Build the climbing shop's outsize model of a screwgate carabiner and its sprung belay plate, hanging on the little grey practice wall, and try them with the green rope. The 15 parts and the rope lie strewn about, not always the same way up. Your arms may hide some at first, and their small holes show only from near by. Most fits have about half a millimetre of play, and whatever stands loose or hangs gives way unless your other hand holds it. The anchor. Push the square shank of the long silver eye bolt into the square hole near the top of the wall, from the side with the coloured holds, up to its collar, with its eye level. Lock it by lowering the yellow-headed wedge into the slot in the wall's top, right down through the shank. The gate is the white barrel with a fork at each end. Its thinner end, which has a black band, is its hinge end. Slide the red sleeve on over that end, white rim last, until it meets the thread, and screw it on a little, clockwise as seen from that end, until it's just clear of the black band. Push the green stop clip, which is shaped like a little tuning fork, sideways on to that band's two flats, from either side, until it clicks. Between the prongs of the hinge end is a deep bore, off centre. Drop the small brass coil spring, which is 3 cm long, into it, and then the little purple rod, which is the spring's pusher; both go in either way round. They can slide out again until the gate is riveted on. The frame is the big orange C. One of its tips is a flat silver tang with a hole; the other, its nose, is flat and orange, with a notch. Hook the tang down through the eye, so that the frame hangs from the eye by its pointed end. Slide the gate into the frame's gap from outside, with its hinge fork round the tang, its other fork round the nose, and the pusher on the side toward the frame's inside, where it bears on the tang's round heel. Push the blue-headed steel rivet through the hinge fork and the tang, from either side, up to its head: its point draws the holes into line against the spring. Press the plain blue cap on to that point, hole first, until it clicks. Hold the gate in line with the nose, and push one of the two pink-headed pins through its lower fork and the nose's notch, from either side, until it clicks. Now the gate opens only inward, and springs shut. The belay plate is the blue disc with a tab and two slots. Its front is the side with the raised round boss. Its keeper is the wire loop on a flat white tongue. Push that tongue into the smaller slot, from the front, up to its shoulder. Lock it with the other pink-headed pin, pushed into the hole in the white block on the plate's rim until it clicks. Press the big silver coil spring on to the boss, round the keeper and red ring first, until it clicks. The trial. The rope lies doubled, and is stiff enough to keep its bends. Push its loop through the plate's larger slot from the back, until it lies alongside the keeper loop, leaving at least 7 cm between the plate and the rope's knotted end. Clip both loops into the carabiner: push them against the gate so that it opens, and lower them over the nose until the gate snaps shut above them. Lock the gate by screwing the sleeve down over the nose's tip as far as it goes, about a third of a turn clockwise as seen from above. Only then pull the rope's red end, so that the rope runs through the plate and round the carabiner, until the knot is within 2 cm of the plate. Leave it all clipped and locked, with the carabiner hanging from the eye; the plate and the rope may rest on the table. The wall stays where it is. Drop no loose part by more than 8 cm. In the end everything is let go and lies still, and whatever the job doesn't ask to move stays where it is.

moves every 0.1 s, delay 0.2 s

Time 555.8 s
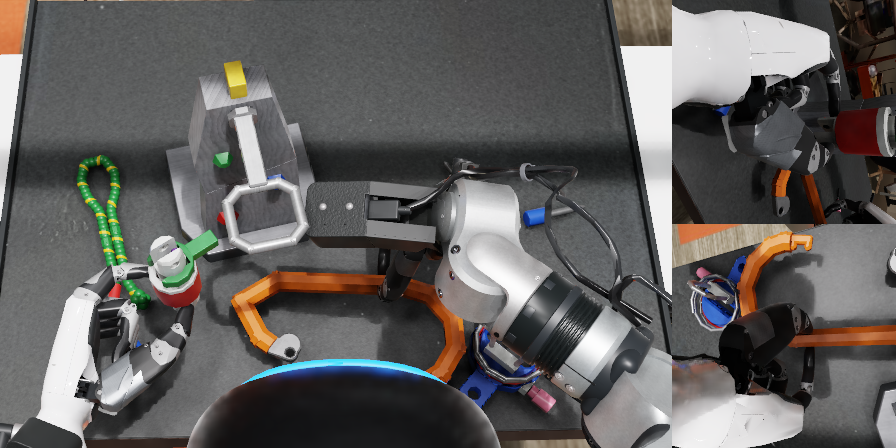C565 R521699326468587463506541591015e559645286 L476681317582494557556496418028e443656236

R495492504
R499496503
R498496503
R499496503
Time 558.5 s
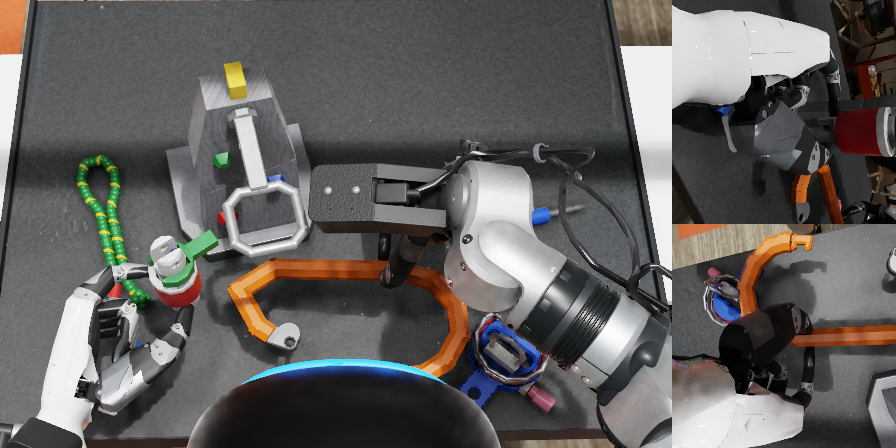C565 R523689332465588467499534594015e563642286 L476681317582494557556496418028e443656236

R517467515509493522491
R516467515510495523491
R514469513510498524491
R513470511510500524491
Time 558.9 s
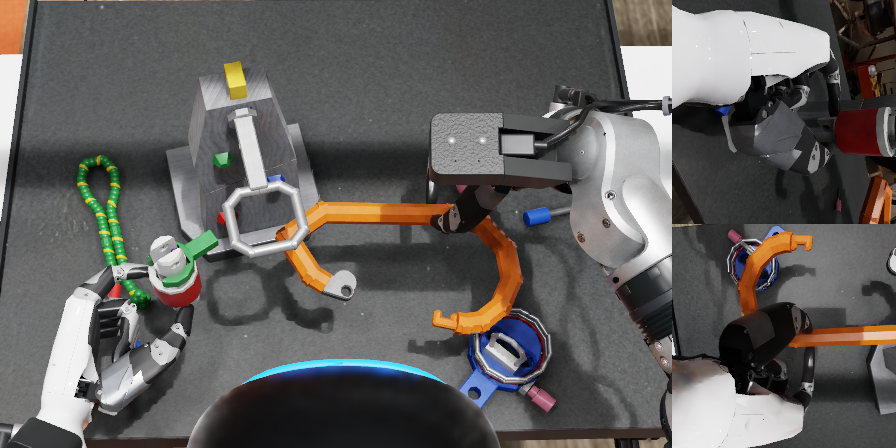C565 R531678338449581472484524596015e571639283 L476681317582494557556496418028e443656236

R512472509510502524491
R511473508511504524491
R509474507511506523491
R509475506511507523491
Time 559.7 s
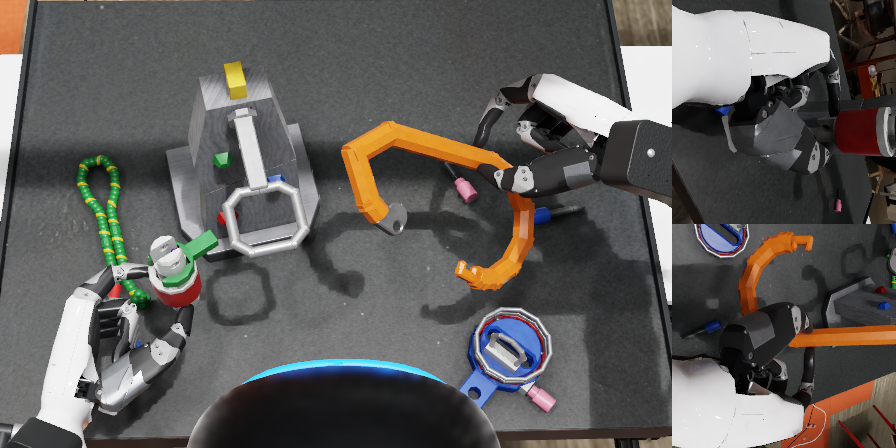C565 R539666343414551495491496600015e575644274 L476681317582494557556496418028e443656236

R501478500512513521491
R500478499511514519491
R499479497511515518491
R498481496511515518491
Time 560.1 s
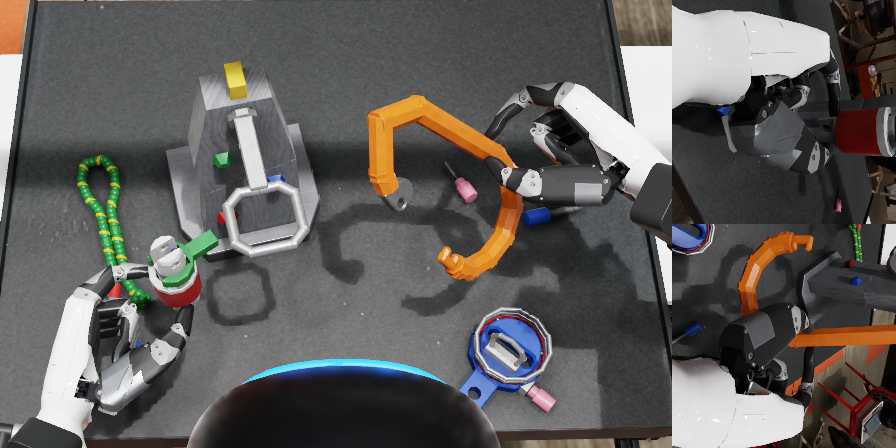C565 R539662343406531513509484598015e575650266 L476681317582494557556496418028e443656236

R497484494510516518491
R497485493510516517491
R496486491510516515491
R495490491509517514491
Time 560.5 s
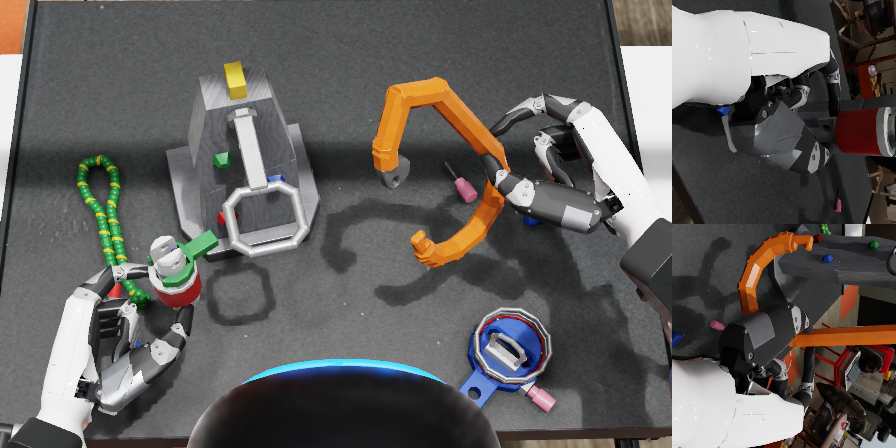C565 R539659341407510535532479592015e572656257 L476681317582494557556496418028e443656236

R492492488509517512491
R490494486509517512491
R486497484508517511491
R485498483508517510491
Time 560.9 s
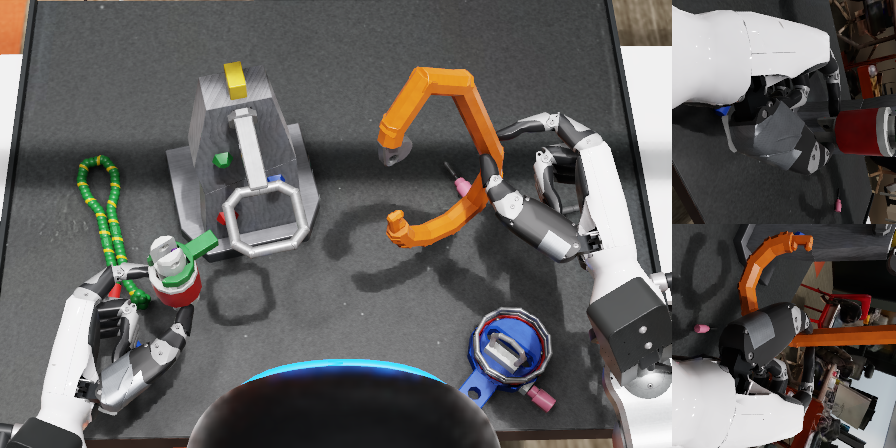C565 R538657339417492556556478580014e564662249 L476681317582494557556496418028e443656236

R486497486506510506491
R486498487505506504491
R486499488504504504491
R485502487503503505491
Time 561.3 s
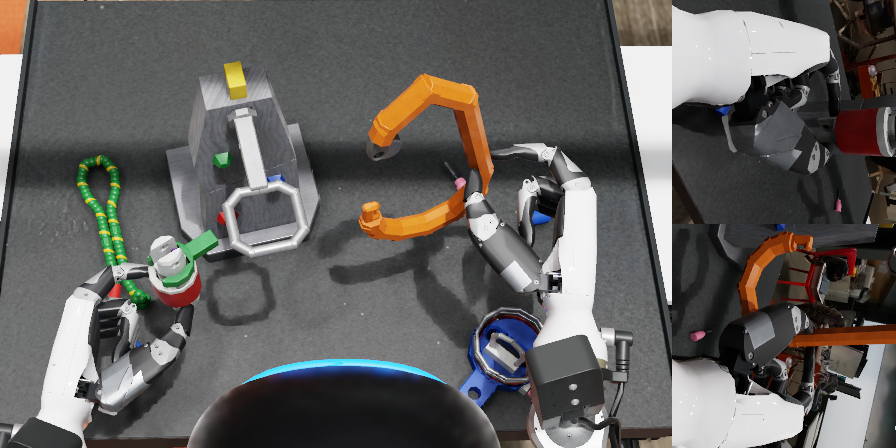C565 R537657336430482569571477567014e556665243 L476681317582494557556496418028e443656236

R486504488502503504491
R487504488501503503491
R487504488501503504491
R487503489501501504491
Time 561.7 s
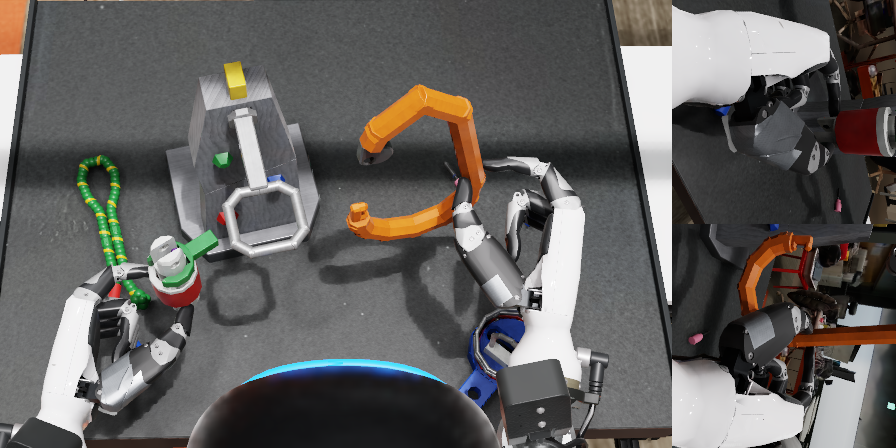C565 R535657334436478574577478560014e552666241 L476681317582494557556496418028e443656236

R488501491501499503491
R490501493
R491501494500498502491
R491500494500498503491
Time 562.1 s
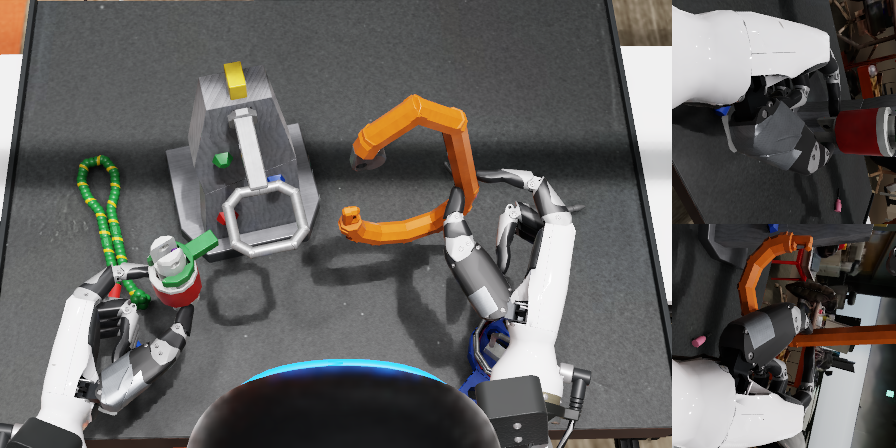C565 R534658332439476575579478557014e550666240 L476681317582494557556496418028e443656236

R491500494500498503491
R491500494500497502491
R491500494500497502491
R491500494500497502491
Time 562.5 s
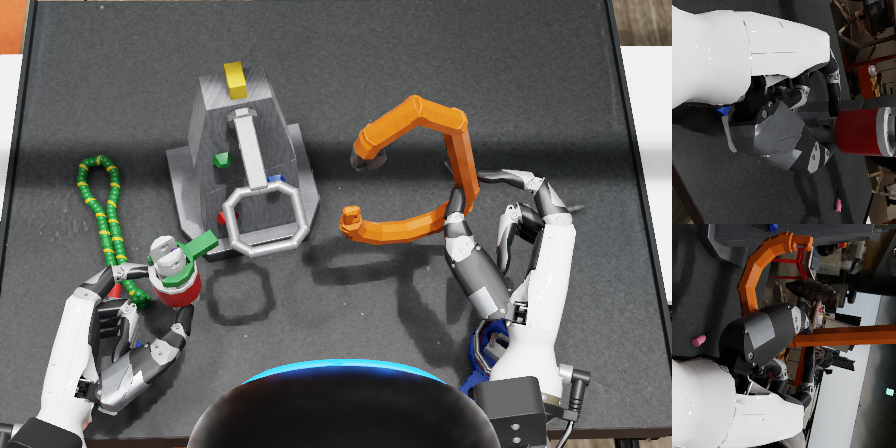C565 R534658332439476576579477557014e549666240 L476681317582494557556496418028e443656236

R491500494500497502491
R491500494500497503491
R490501494500497503491
R491501494500497502491
R491501494499497502491
R491499494500497502491
R491499494500497503491
R491499495500497503491
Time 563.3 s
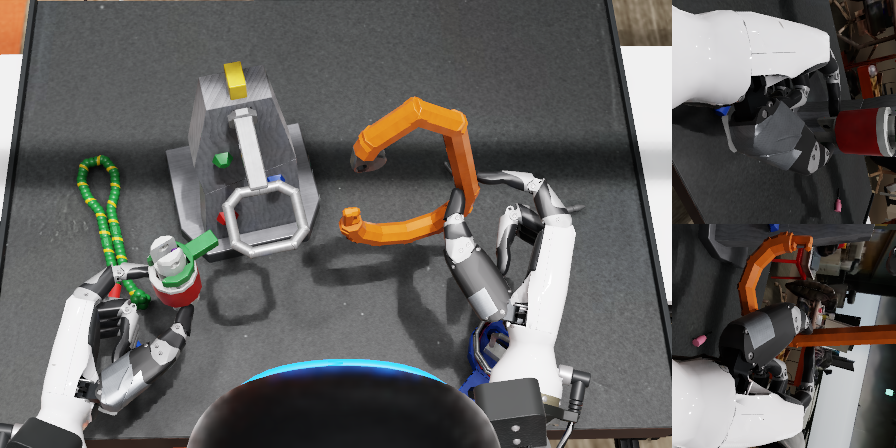C565 R534658332439476576579478557014e549666240 L476681317582494557556496418028e443656236

R491499495500497503491
R491499495500497503491
R491499495500498503491
R491499495500497503491
R493499495
R495498496
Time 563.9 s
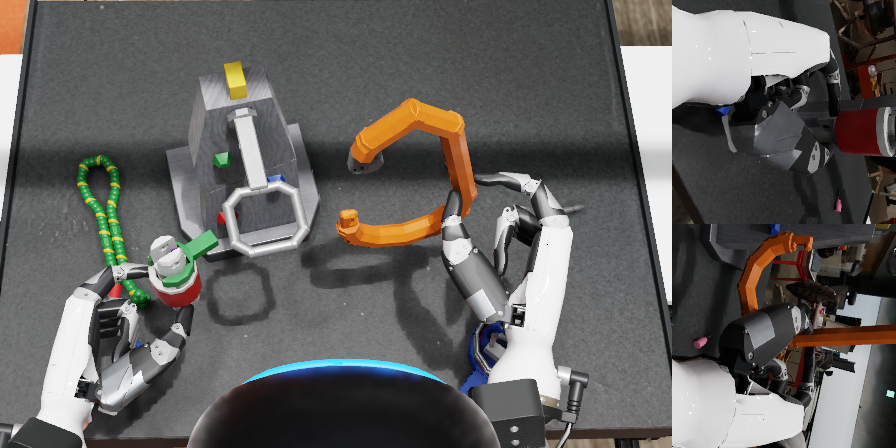C565 R533659332438476575579478558014e549666240 L476681317582494557556496418028e443656236

R495498496
R495498496
R495499496
R495499496
R495499496
R495499496
R496499496
R496499496
R495499496
R495499496
R495499496
R496499496
R496499496
R497499497
R497498497
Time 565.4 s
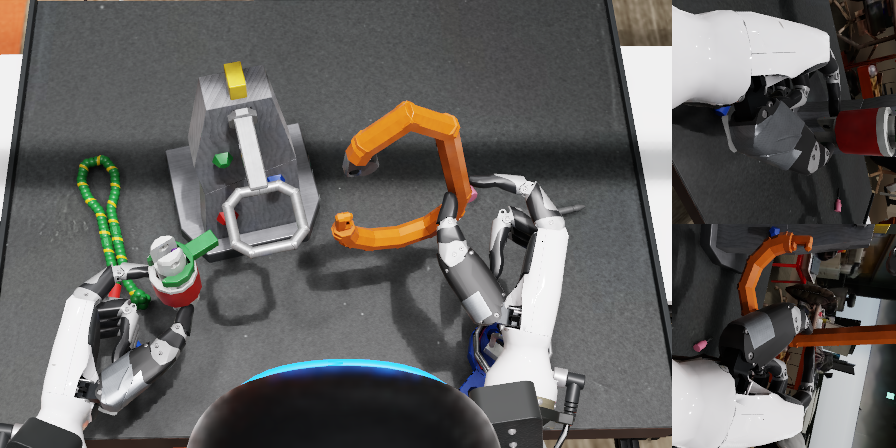C565 R532659332438476575578478558014e549666240 L476681317582494557556496418028e443656236

R497499497
R497499498
R497499498
R497499498
R497499498
R498499498
R498499498
R498500498
R498500498
R499500498
R499500498
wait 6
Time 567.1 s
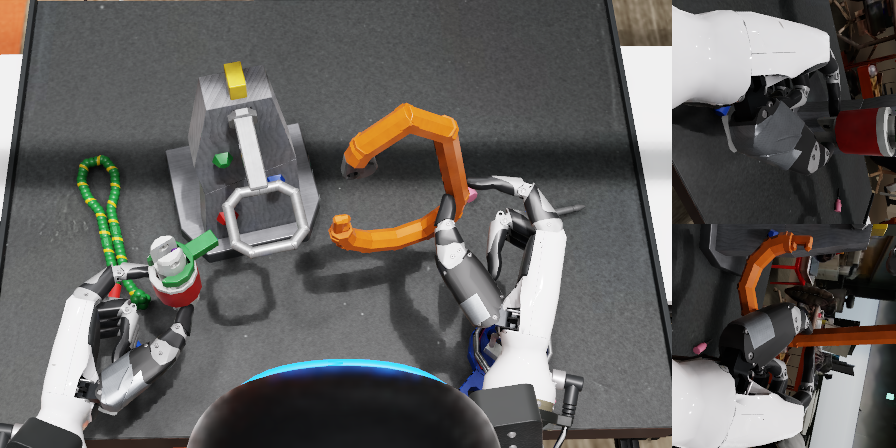C565 R532658331438476574578479559014e549666239 L476681317582494557556496418028e443656236

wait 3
R491499498
R482498495
R484499496e495500498 Le500500500
R482500495501499499492
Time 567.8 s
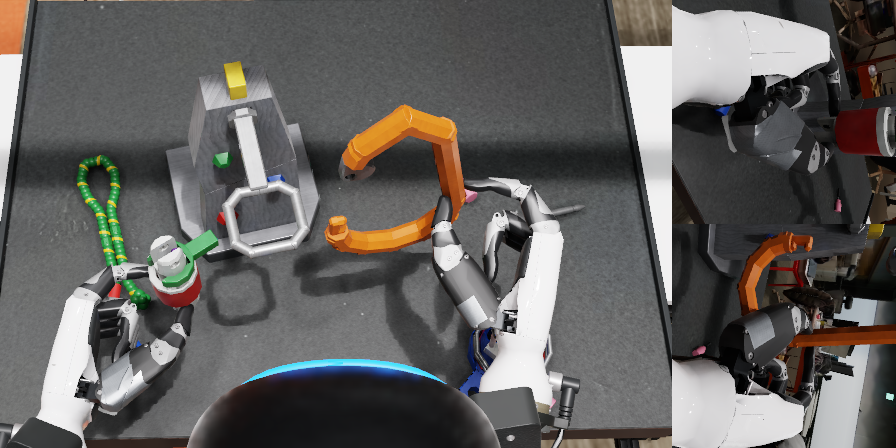C565 R530658330438474574579481559014e549666239 L476681317582494557556496418028e443656236

R488500497e502500501 Le500500500
R483500496
R487501497e501500501 Le500500500
R484501497
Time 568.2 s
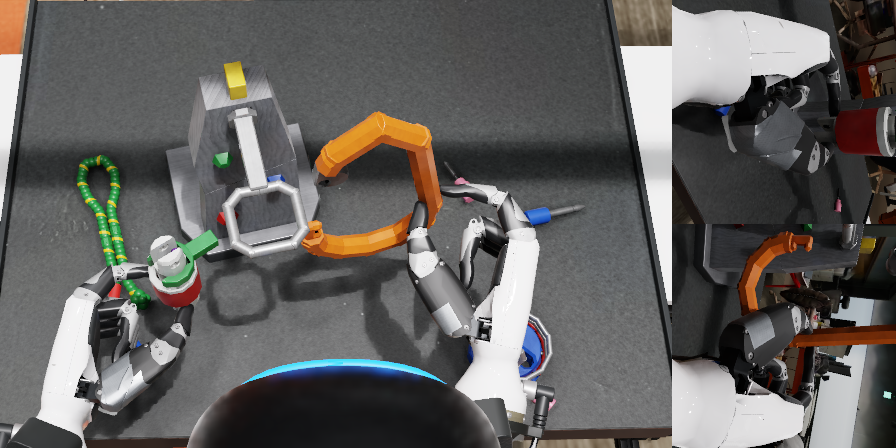C565 R526657328438473574578480559014e547666238 L476681317582494557556496418028e443656236

R489502498e502500501 Le500500500
R485500497
R489500498
R491499499e500500502 Le500500500
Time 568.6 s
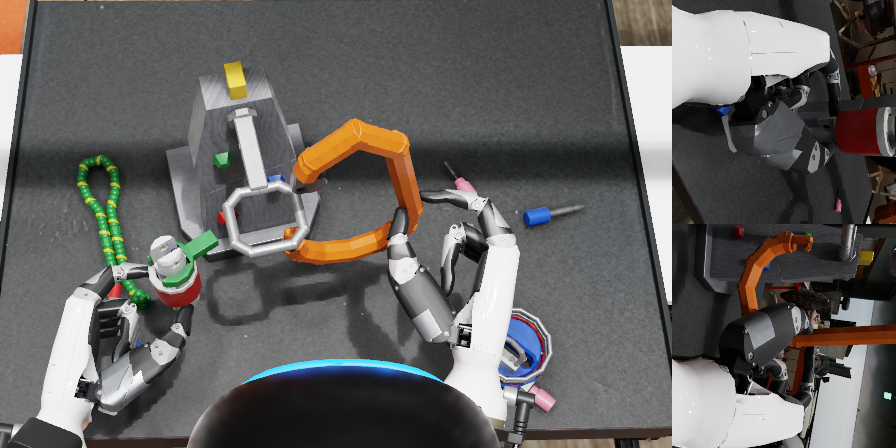C565 R522658327438474574578480559014e547666238 L476681317582494557556496418028e443656236

R490500499
R487500498
R489500499e498501502 Le500500500
R491501499
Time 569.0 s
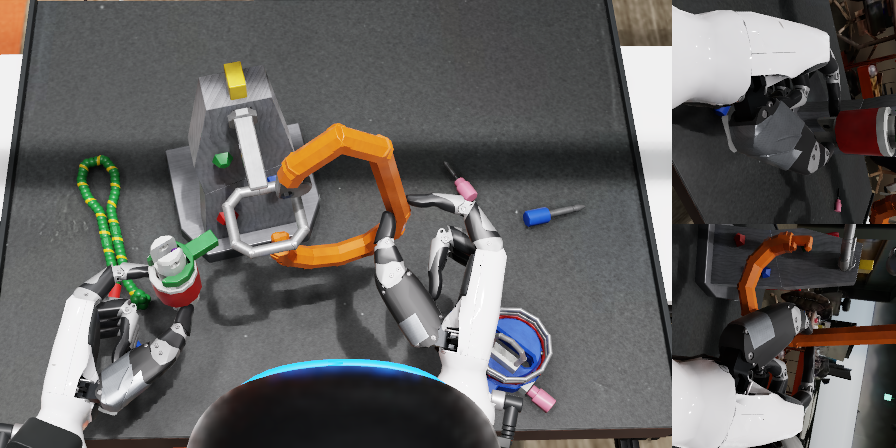C565 R519657327438473574578480559014e548666239 L476681317582494557556496418028e443656236

R492504499
R491507499
R491506499
R492505500
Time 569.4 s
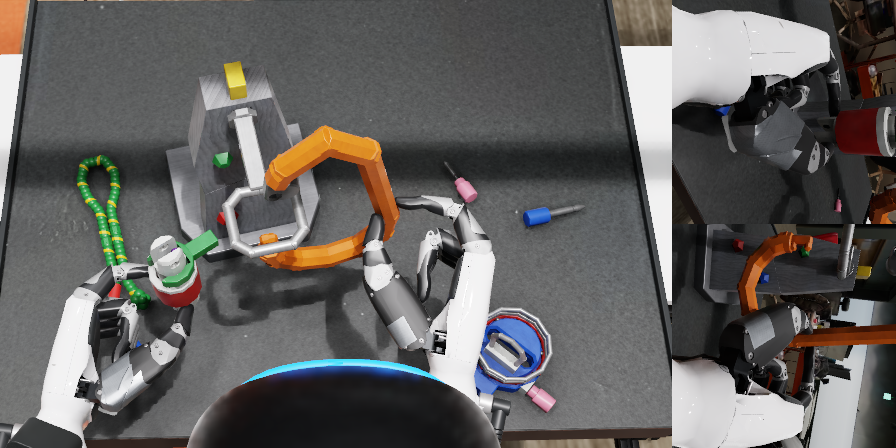C565 R518658326438474574579480559014e547666239 L476681317582494557556496418028e443656236

R494506500
R495508500
R495506500
R495502500
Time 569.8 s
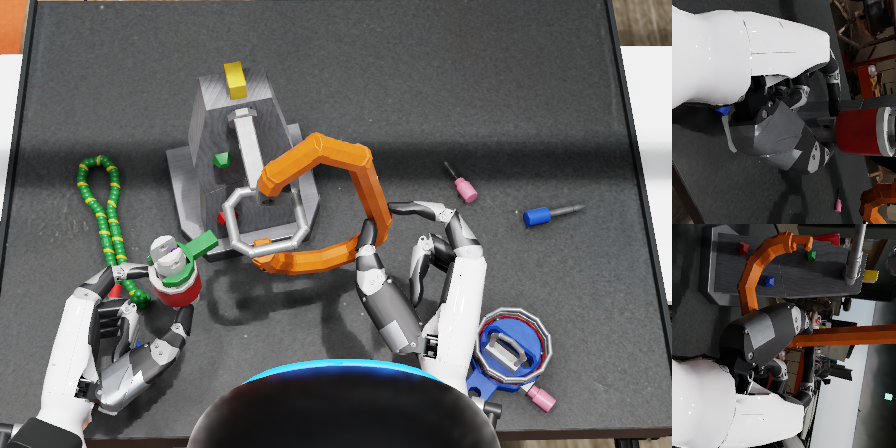C565 R517660326438474574578480559014e546667240 L476681317582494557556496418028e443656236

R496500500
R496499500
R496500500
R496499500
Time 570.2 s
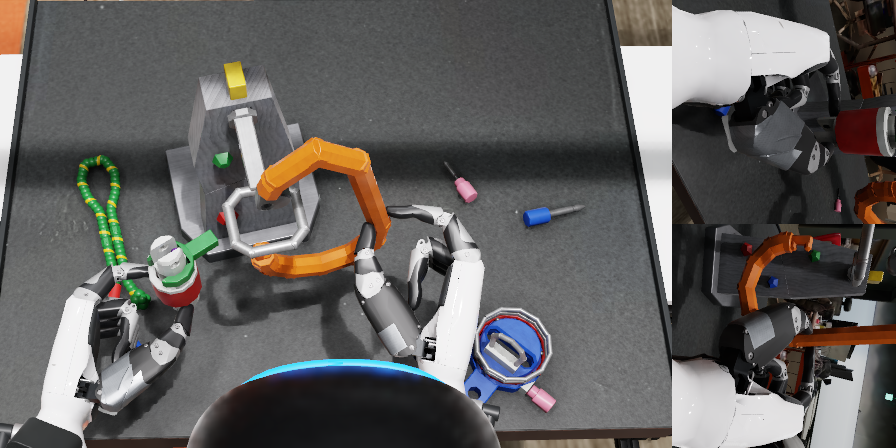C565 R517661326438474574578480559014e546667240 L476681317582494557556496418028e443656236

R496499500
R496500500
R496500500
R496500500
R496500500
R496500500
R496500500
R498500500
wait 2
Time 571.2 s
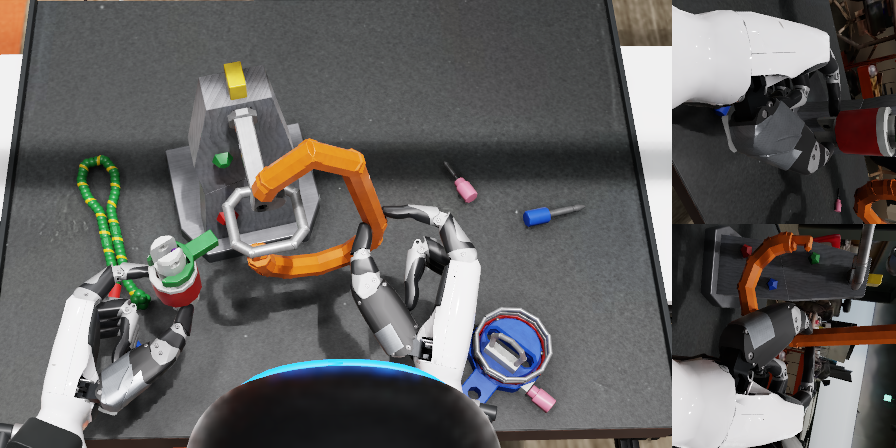C565 R516661326437474574578479559014e546667240 L476681317582494557556496418028e443656236

hold
R499503500
R499506500
R499508499
R499508499
R499508499
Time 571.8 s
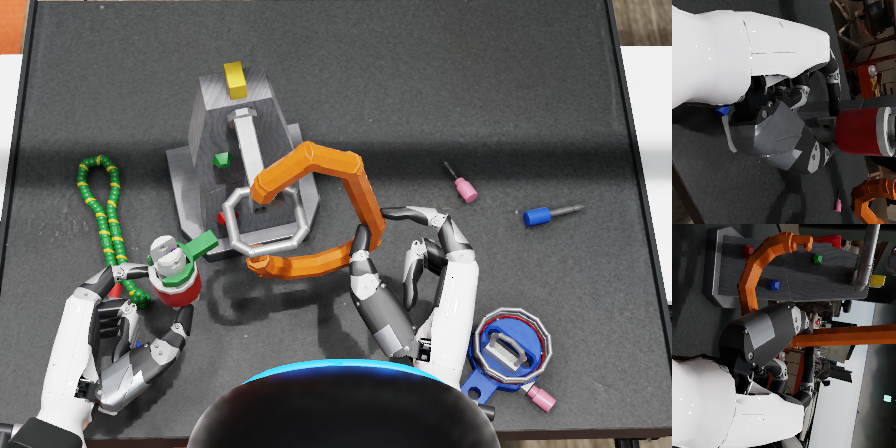C565 R516662326437474573578479559014e546667241 L476681317582494557556496418028e443656236

R499508500
R499509499
R499509500
R499509500
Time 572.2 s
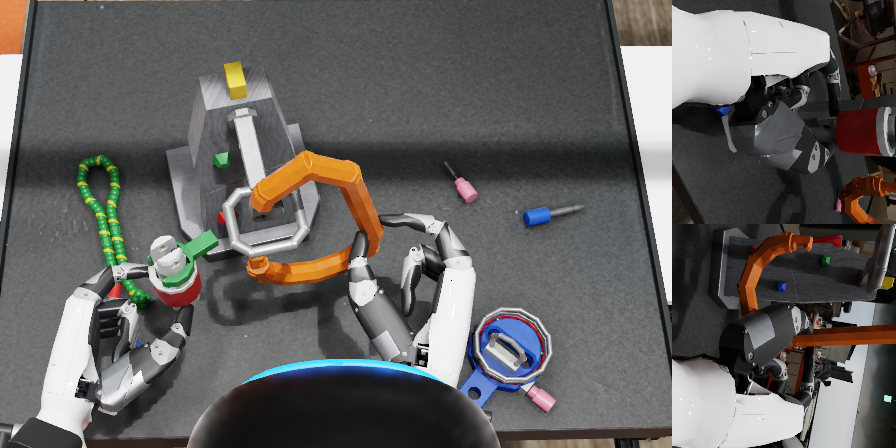C565 R515665326437474573578479559014e546667242 L476681317582494557556496418028e443656236

R499508500
R499509499
R499509499
R499506500
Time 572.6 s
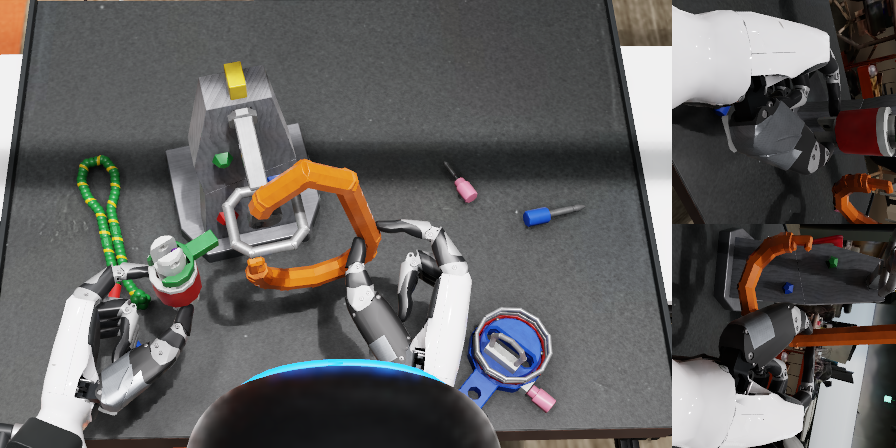C565 R515668326437474573578479559014e545667244 L476681317582494557556496418028e443656236

R500503500
hold
hold
hold
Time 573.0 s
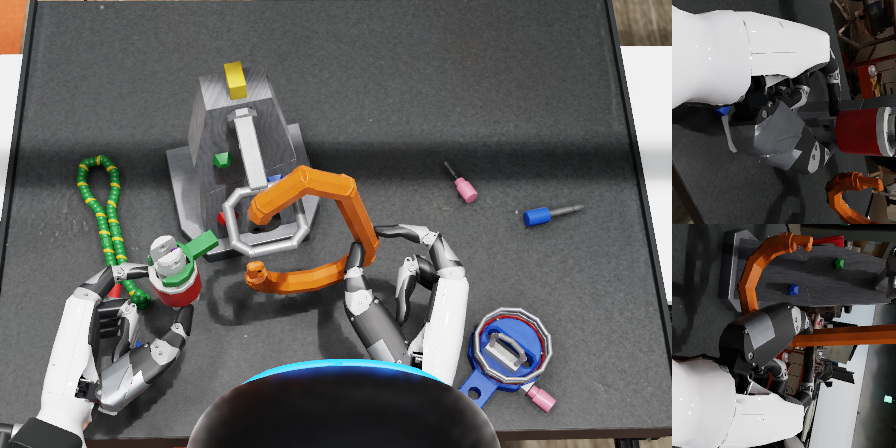C565 R515669326437474573578479559014e545667245 L476681317582494557556496418028e443656236

hold
R500504500
R500506499
R500508499500499501492
R500508499
R500506499e501500506 Le500500500
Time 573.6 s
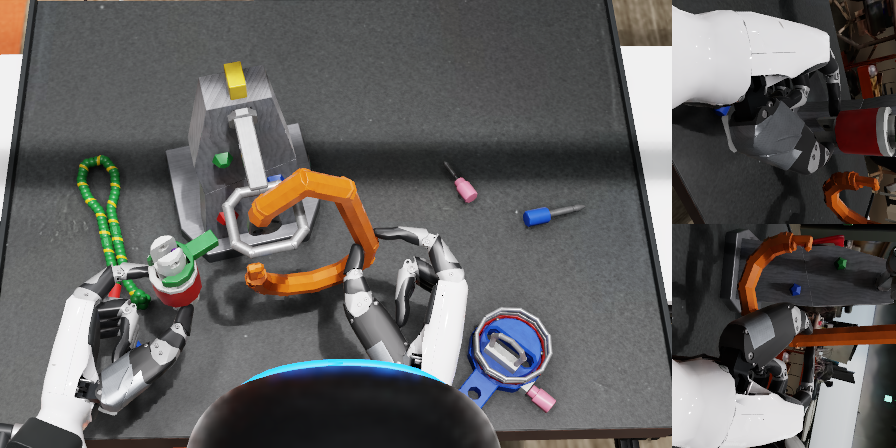C565 R515671325437474573578479559014e545667246 L476681317582494557556496418028e443656236

R500507499
R500507499
R501509499499501502492
R500510499
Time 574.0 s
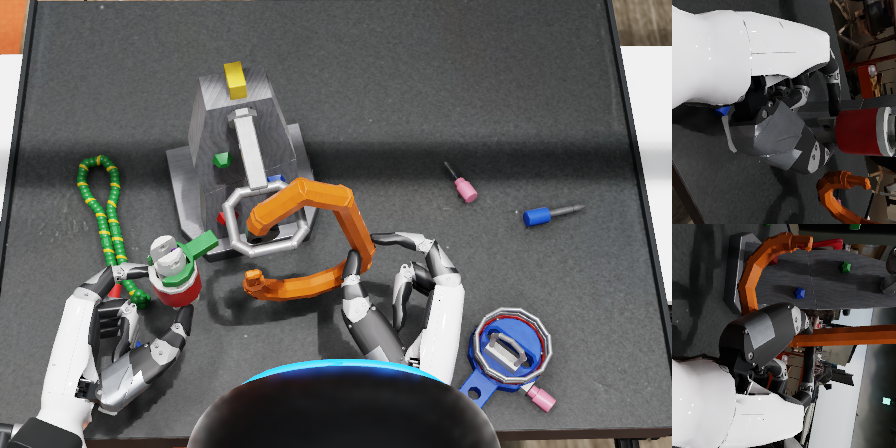C565 R514672325437473572577479560014e545667248 L476681317582494557556496418028e443656236

R499507499e499500505 Le500500500
R499507498
R499507498
R500508499
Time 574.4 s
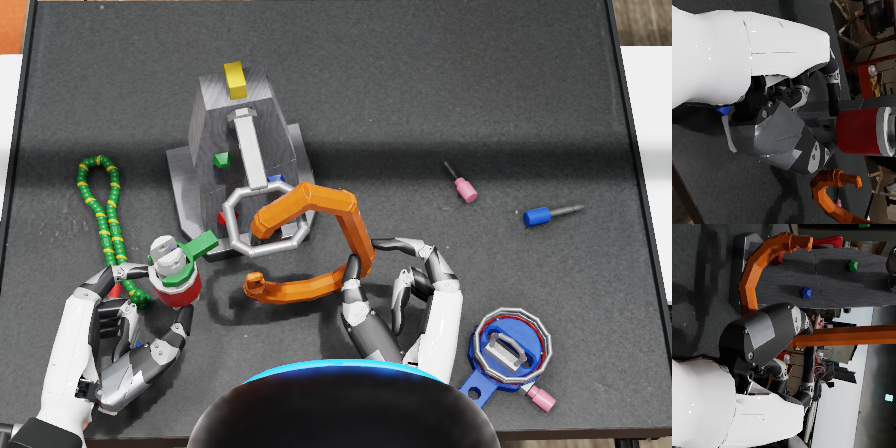C565 R514675325438472573578481559014e544667250 L476681317582494557556496418028e443656236

R499506499e500500505 Le500500500
R499505499499500501492
R499506499
R501506500e500500506 Le500500500
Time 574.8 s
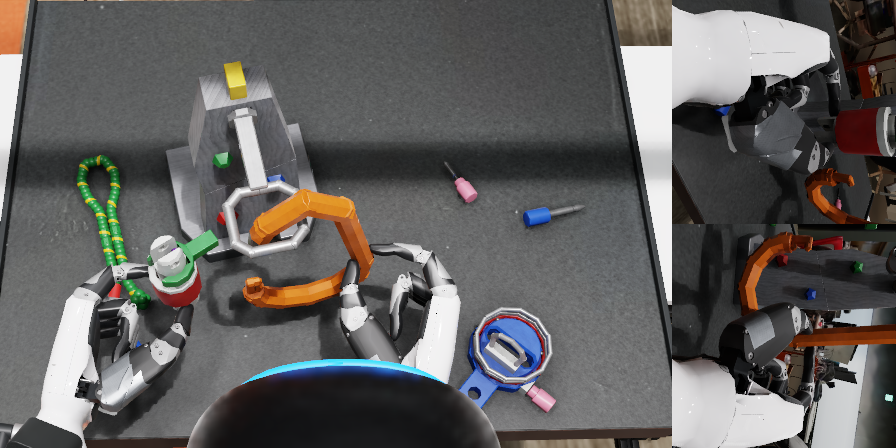C565 R514676325438472573578481560014e543667252 L476681317582494557556496418028e443656236

R501506500
R501505499
R503504500
R503503501
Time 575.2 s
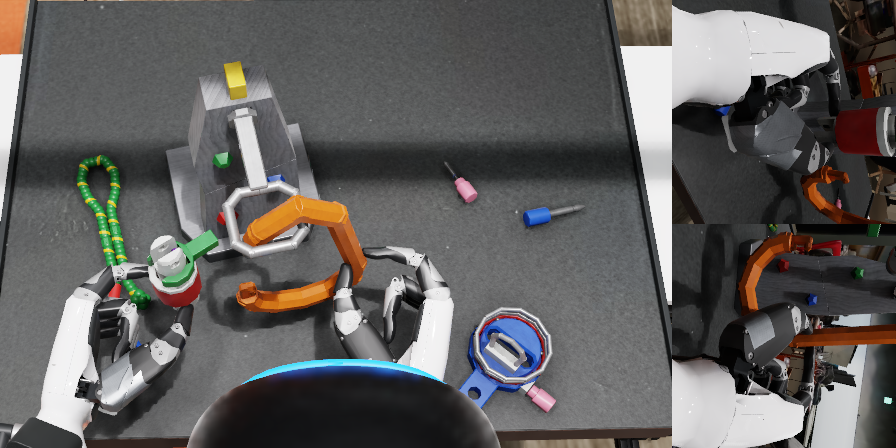C565 R513678324437472572578481560014e543667254 L476681317582494557556496418028e443656236

R503502501
R503502501
R502502501
R502502501
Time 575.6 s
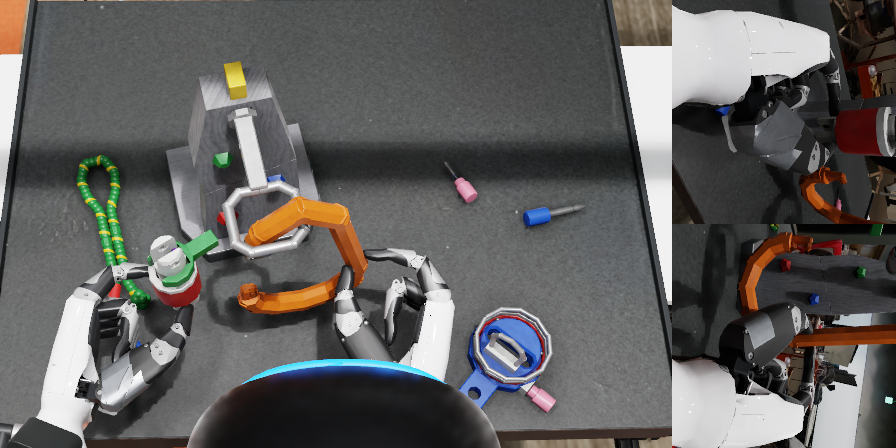C565 R513678324437472572578481560014e543667255 L476681317582494557556496418028e443656236

R502502501
R502502501
R502501501
R502501501
R502501501
R503502501
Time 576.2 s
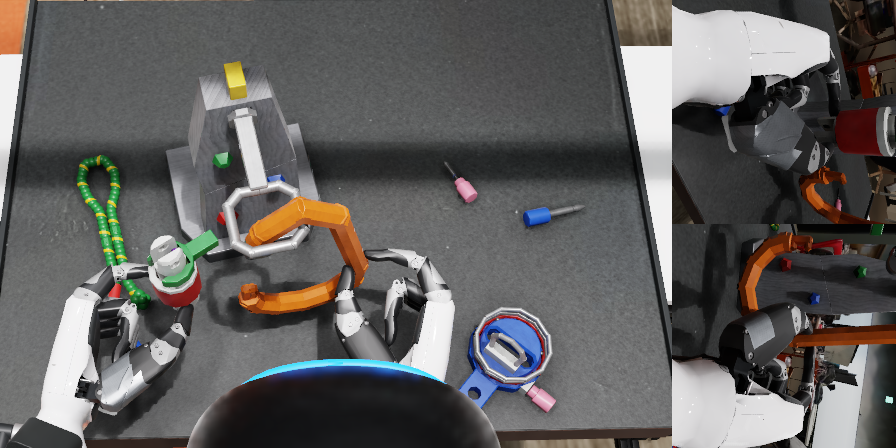C565 R513678324437471572578481560014e543667255 L476681317582494557556496418028e443656236

R503503501
R503503501
R503503501
R502502501
R502501501
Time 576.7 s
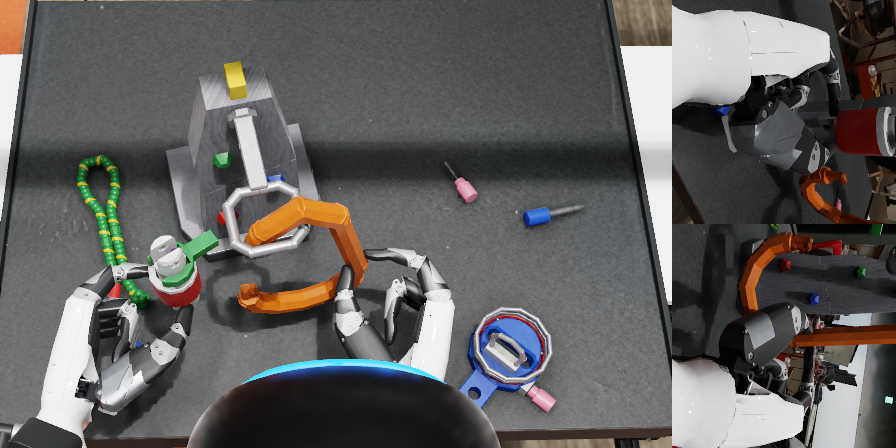C565 R513678324437472572578481560014e543667255 L476681317582494557556496418028e443656236

R502501501
R502501501
R502502500
R502501500
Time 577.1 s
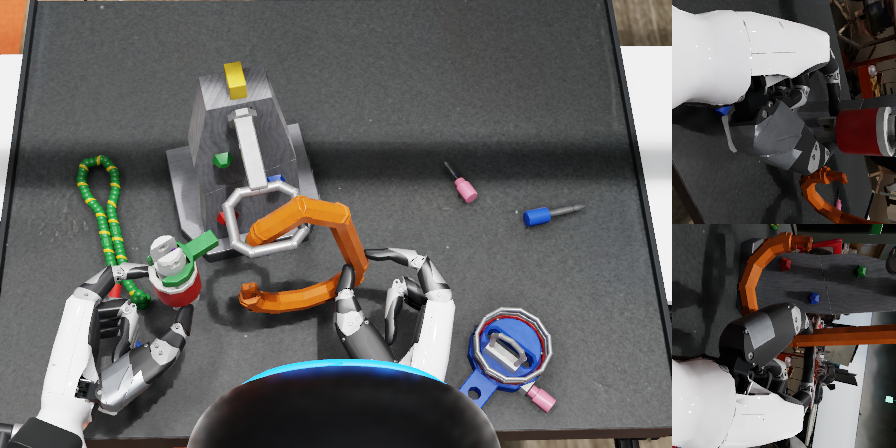C565 R513678324437472573578482560014e543667255 L476681317582494557556496418028e443656236

R502502500
R502501501
R501502501
R501502501
R501502500499500500532
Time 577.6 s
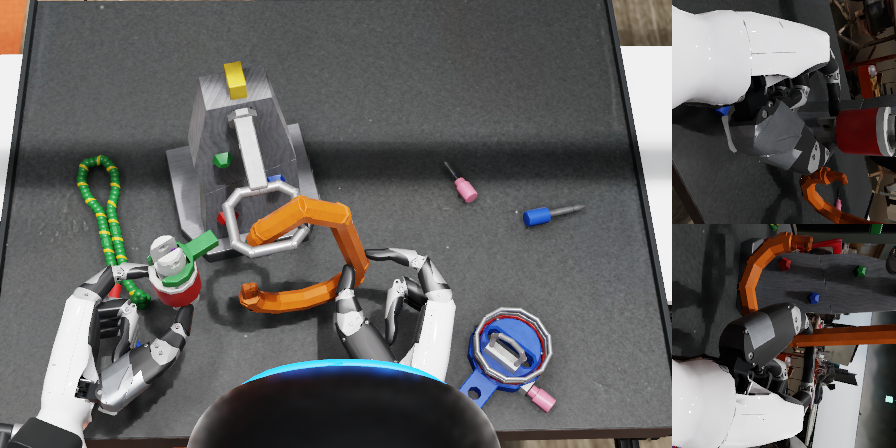C565 R513678324438472573578482560014e543667255 L476681317582494557556496418028e443656236

R502501500499500500532
R501501500499500500520
R502503501499501500505
R502505500
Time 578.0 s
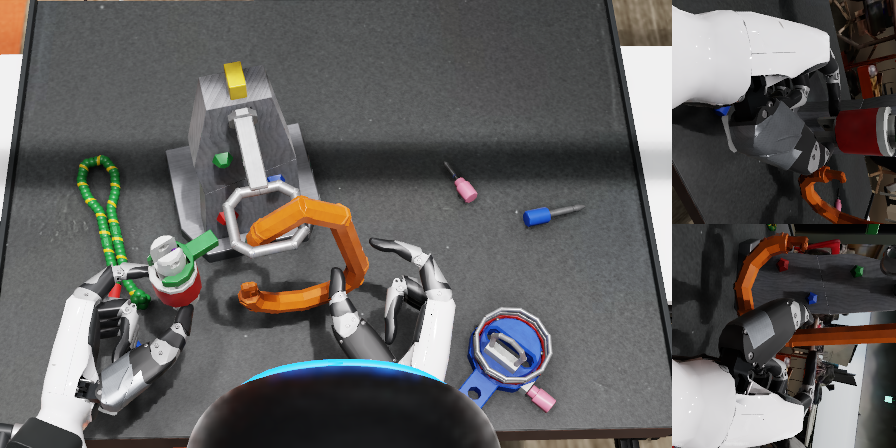C565 R513677324437470572578482560034e543667255 L476681317582494557556496418028e443656236

R502505500
R502504500
R501504500
R501504500
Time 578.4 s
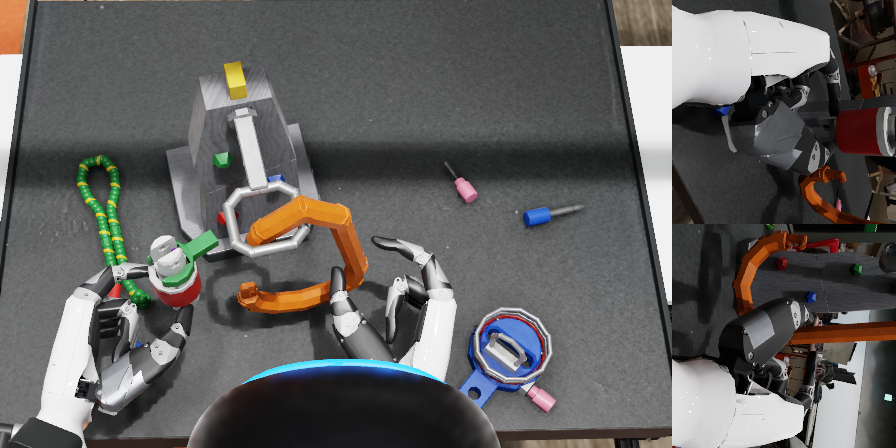C565 R514677324438470573578483560034e543667255 L476681317582494557556496418028e443656236

R501504500
R501504500
R501504500
R501504500
R501504500
R501504500
R501504500
R501504500
R501504500
R501504500
R501503500
R501504500
R501503501
R501504500
R501504500
R501504500
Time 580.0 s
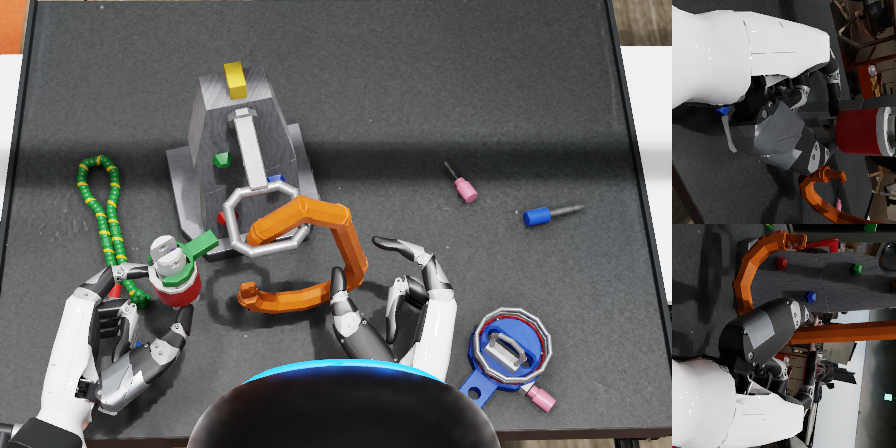C565 R514677324438470573578483560034e543667255 L476681317582494557556496418028e443656236

R501504500
R501504500
R501504500
R501504500
R501504500
R501504500
R501503500
R501503500
R507506492
R514509484
R517506481499500498500
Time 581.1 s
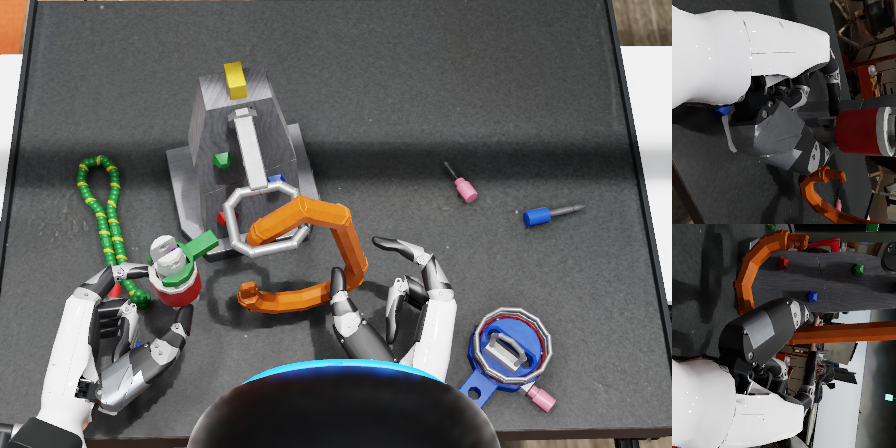C565 R514678324438471573579483559034e544667254 L476681317582494557556496418028e443656236

R516502482499499496500
R513488493497498490500
R511477503495498485500
R512473511493498481500
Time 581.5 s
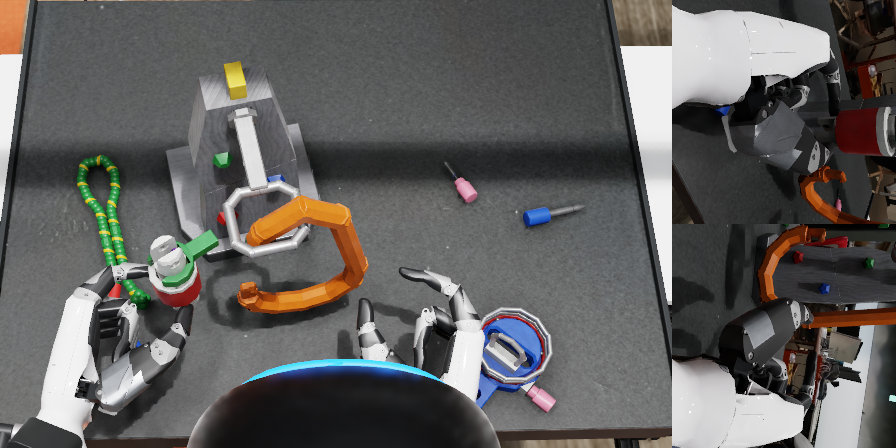C565 R520680318435477573576479561034e550666247 L476681317582494557556496418029e443656236

R512474515493499481500
R513480514493499480500
R514484513493499480500
R516487512493499479500
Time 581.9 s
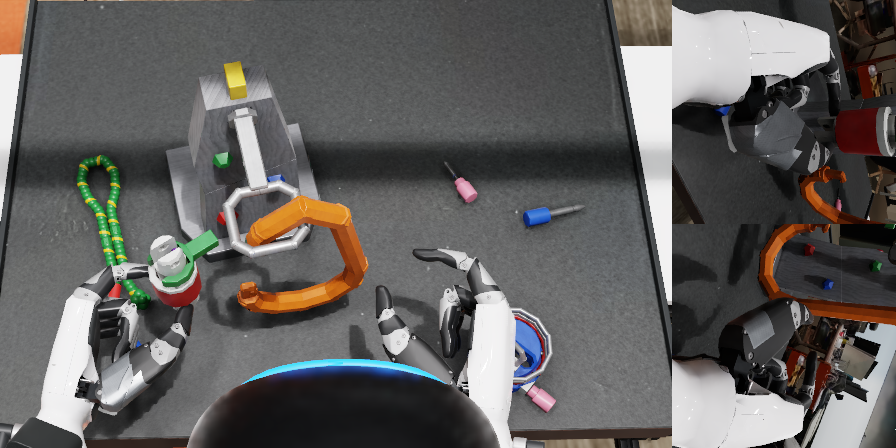C565 R523672321429498571567467566034e560663238 L476681317582494557556496418029e443656236

R517489512493500479500
R518490512492500479496
R518491512492500479500
R518492512493499478500
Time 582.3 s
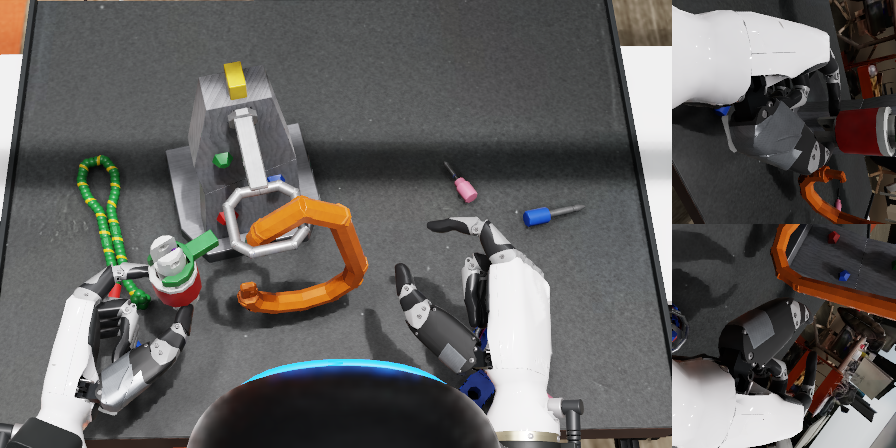C565 R526669324429519568557459571034e567659237 L476681317582494557556496418029e443656236

R518492512494499478500
R519493512495499477500
R519494512495500477500
R520496512495500477500e511492519
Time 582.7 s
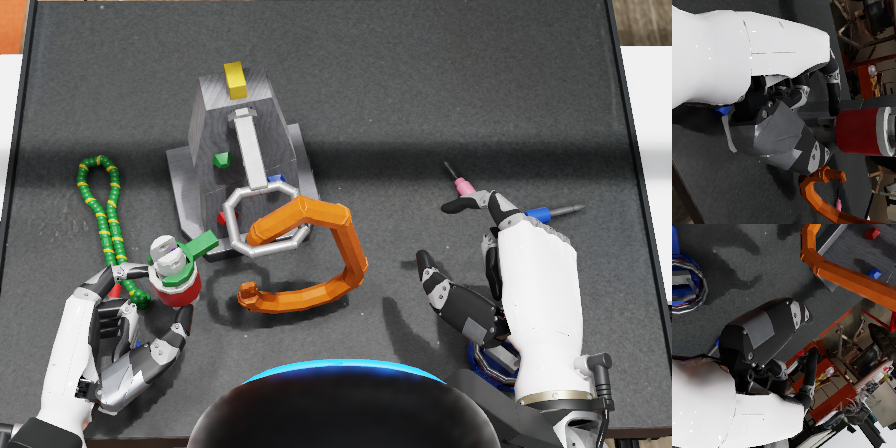C565 R529668327434543561543455578034e572656241 L476681317582494557556496418029e443656236

R520497512495500478500
R520498512495500478500
R521498513495500477500
R520502512494500477500
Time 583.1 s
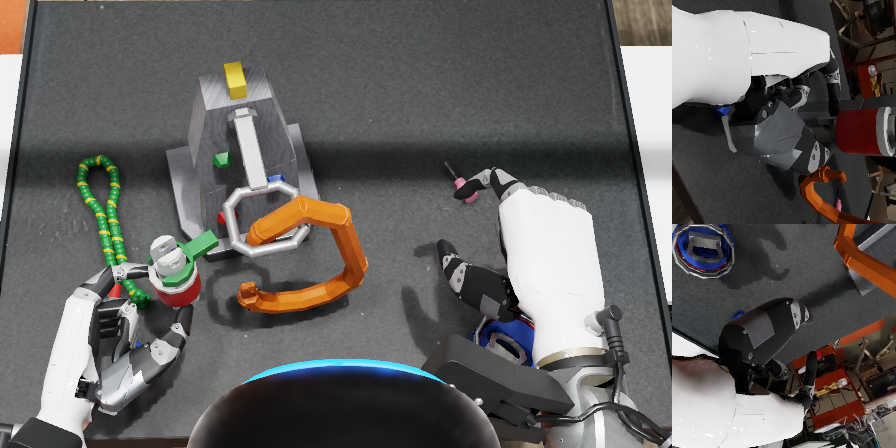C565 R533669331447565554526452584034e577652250 L476681317582494557556496418029e443656236

R521503512495500477500
R521505513495500478500
R523506514495501478500
R523508514495501477495
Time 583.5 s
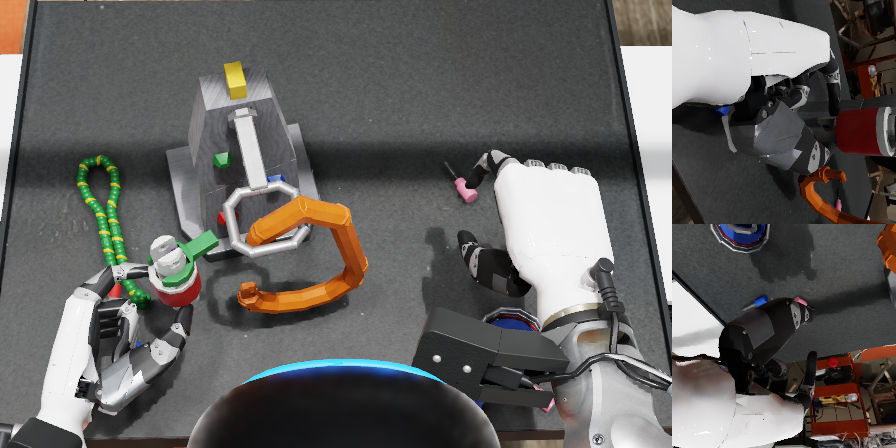C565 R537672333463581545509455589034e580647259 L476681317582494557556496418029e443656236

R523508514495501477495
R523509514495500477500
R523510515496500477500
R523511516496500477500
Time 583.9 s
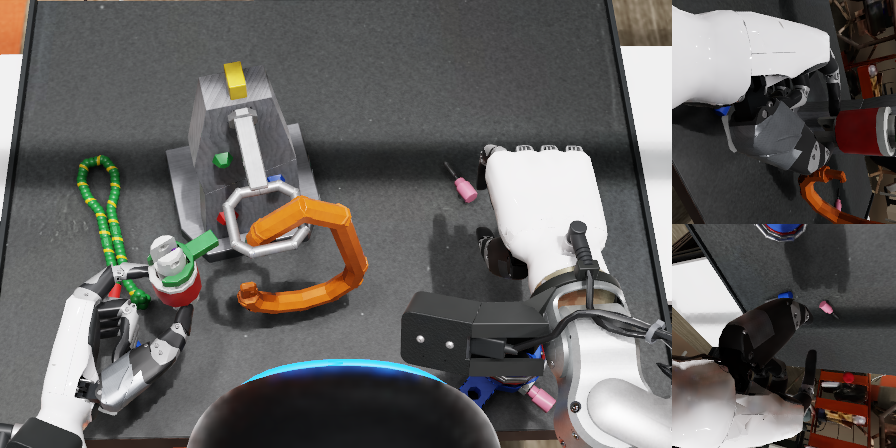C565 R540677336484592536494463593031e580642268 L476681317582494557556496418029e443656236

R522511516497500477500
R521512516497500478500
R521513517497500478500
R521514518497500478500
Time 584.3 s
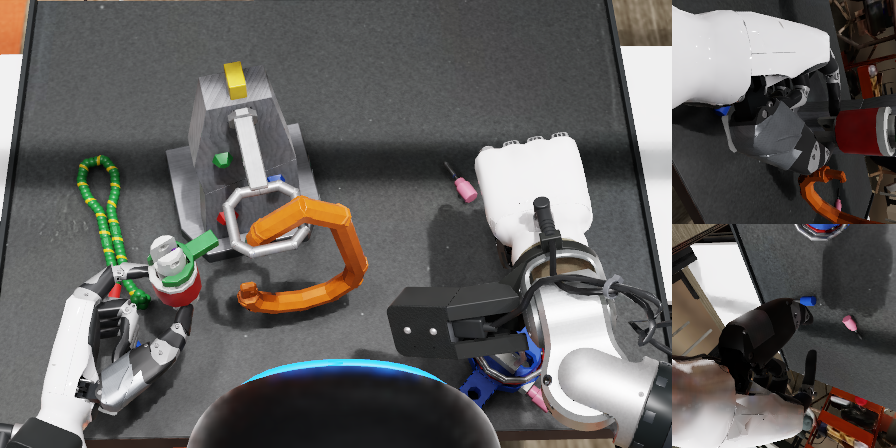C565 R545684339507596527482474595031e577639275 L476681317582494557556496418029e443656236

R521515518497499477500
R521517518497499478500
R520516518497499480500
R517508516499501485500
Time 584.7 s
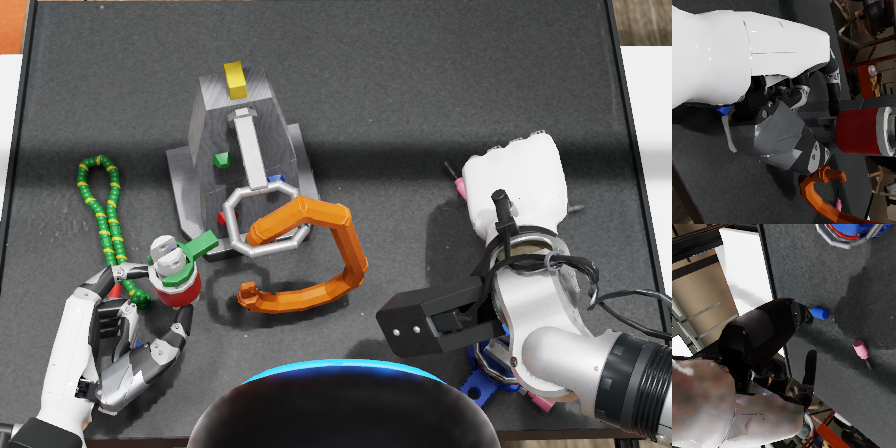C565 R549693342530593520472488595031e572640280 L476681317582494557556496418029e443656236

R515504515501501488500
R513502514502502491500
R511502514503501493500
R510498515504501494500
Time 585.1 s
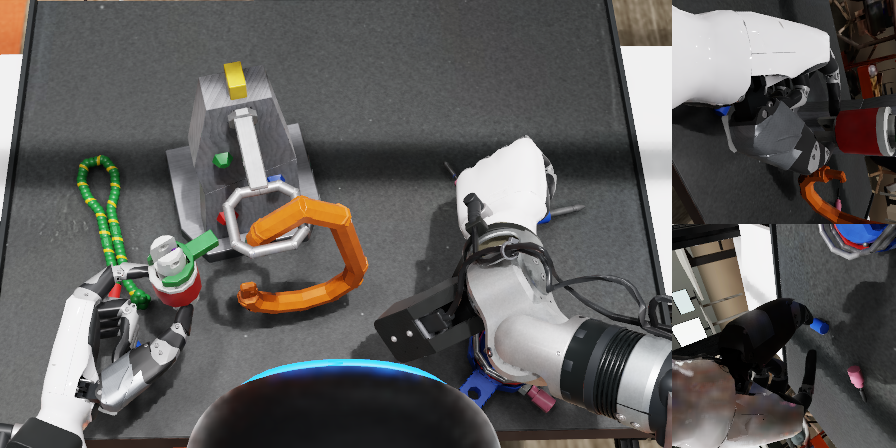C565 R552700343543589516469497595031e568642283 L476681317582494557556496418029e443656236

R509496515504501495500
R509497513503502495500
R509496513503502496500
R508495513503502496500
